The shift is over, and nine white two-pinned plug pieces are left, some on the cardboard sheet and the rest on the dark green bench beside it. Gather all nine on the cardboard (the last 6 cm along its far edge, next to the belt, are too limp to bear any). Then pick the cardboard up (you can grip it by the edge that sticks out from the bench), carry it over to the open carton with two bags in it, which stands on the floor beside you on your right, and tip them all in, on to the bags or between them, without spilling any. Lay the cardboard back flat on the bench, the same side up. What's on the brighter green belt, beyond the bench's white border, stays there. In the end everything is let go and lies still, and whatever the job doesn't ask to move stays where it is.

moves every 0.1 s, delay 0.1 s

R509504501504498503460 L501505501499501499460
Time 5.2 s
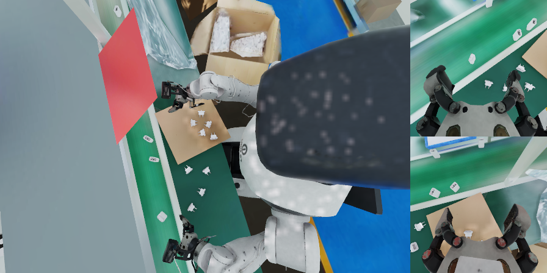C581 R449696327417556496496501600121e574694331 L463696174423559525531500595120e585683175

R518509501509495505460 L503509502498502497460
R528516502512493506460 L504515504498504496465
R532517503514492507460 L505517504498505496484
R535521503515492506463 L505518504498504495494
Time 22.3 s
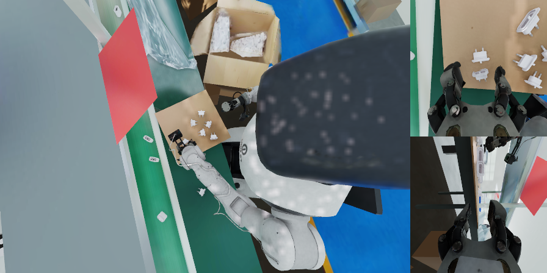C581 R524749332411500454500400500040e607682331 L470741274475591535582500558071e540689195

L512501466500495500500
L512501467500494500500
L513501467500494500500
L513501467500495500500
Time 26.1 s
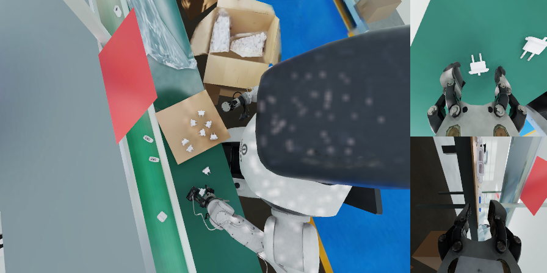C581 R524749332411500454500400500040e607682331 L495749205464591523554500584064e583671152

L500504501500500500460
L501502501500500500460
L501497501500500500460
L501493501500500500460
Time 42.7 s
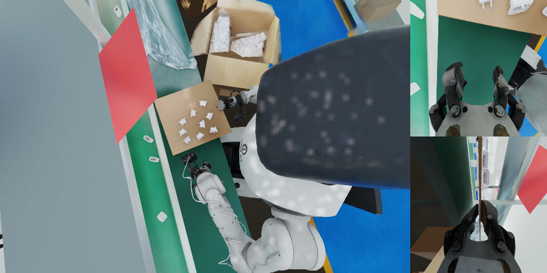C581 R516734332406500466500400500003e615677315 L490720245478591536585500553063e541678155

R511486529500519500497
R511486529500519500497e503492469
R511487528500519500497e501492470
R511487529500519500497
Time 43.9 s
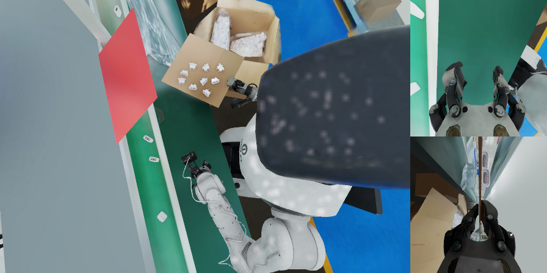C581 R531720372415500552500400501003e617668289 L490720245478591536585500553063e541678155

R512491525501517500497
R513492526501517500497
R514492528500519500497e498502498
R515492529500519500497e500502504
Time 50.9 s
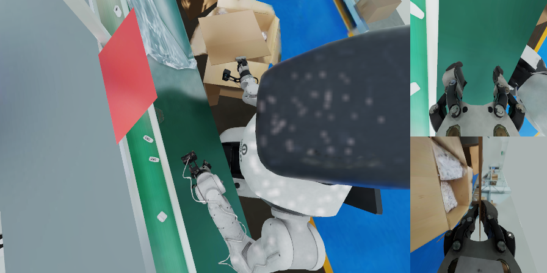C581 R546714402475512596498401512003e621670304 L490720245478591536585500553063e541678155

R486506473505482501497
R486506473505482501497
R487506473504482501497
R486507472503481501497e509489515
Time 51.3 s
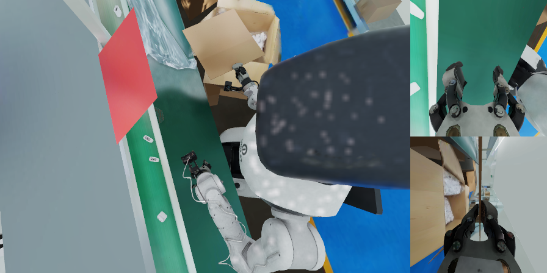C581 R540716391451503587499400503003e626665307 L490720245478591536585500553063e541678155

R486506472503481500497
R486507472501481500497
R486507472500481500497
R486508471500481499497
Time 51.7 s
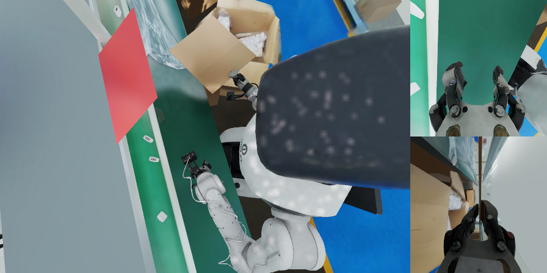C581 R534718379429500570501400500003e629661314 L490720245478591536585500553063e541678155

R486508471500481499497e502496511
R487508471500481500497e501498510
R489507473500481500497
R488509473500481499497
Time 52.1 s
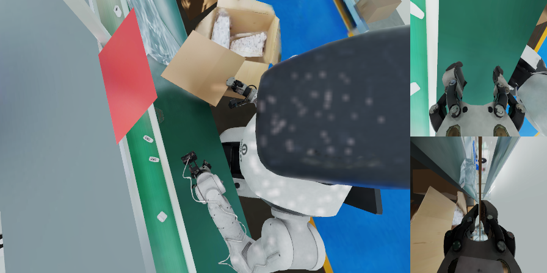C581 R528721367412500547500400500003e629659320 L490720245478591536585500553063e541678155

R488510472500481500497e496503515
R488510471500481500497e495506511
R488510473501481500497
R489510473501481500497
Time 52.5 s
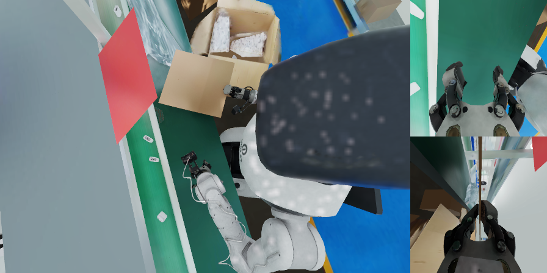C581 R523725354402500521500400500003e628660327 L490720245478591536585500553063e541678155

R489511472500481500497
R489511472500481500497e489512512
R489511472500480501497e488514508
R489511475500482501497
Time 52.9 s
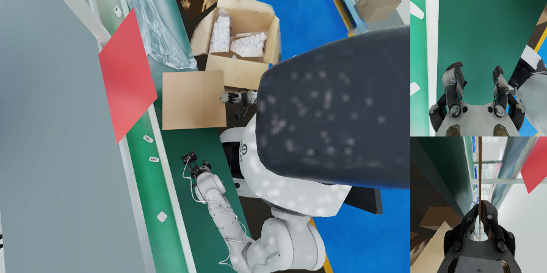C581 R519730342400501491499400500003e624663336 L490720245478591536585500553063e541678155

R488511474500482500497
R489515473500482500497
R489518473500483501497e479521504
R490523478500487501497e479526492
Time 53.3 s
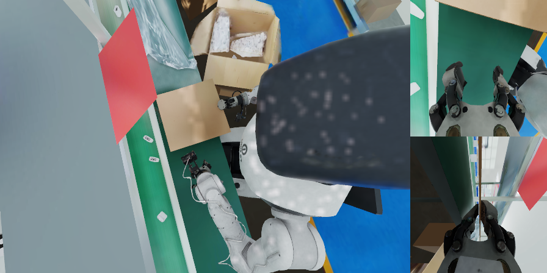C581 R516736330406501465499400500003e617669342 L490720245478591536585500553063e541678155

R490526484500492501497
R492527490500496500497
R495527493
R497520496e485519480
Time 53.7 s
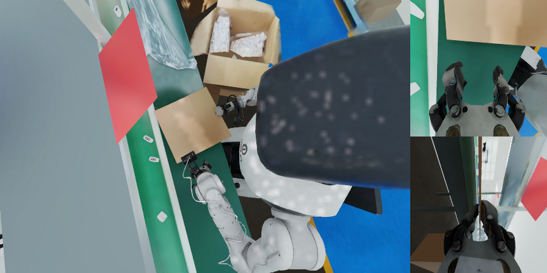C581 R514746324411501455500400500003e609678339 L490720245478591536585500553063e541678155

R497514498e489516477
R496506502500502501531
R497502502500501501531
R504500503500500500523
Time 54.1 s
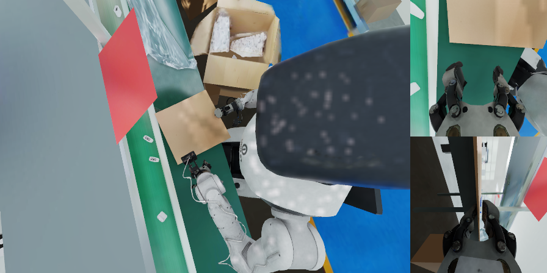C581 R513751323411500455500400500019e605683333 L490720245478591536585500553063e541678155

R510500506500500500506e503501490
R516501508e504501486
R515501511
R513500509
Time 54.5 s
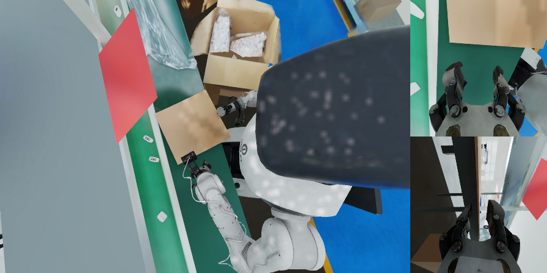C581 R518751325411500454500400500032e605683331 L490720245478591536585500553063e541678155

R509500505
R508500504
R507500504e500502491
R507501504e500502492
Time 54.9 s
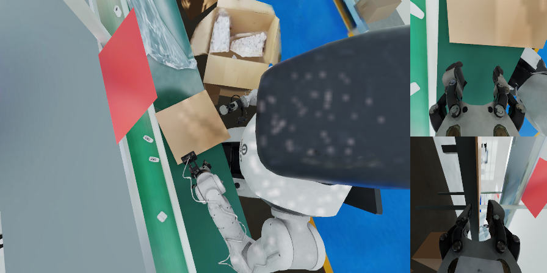C581 R522751327411500455500400500032e606683329 L490720245478591536585500553063e541678155

R505500505
R505500504
R506500503
R505500503
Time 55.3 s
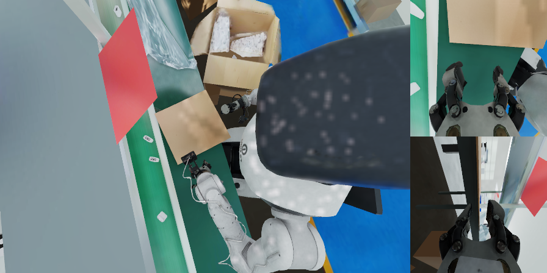C581 R524751329411500455500400500032e606683328 L490720245478591536585500553063e541678155

R502500502
hold
hold
hold
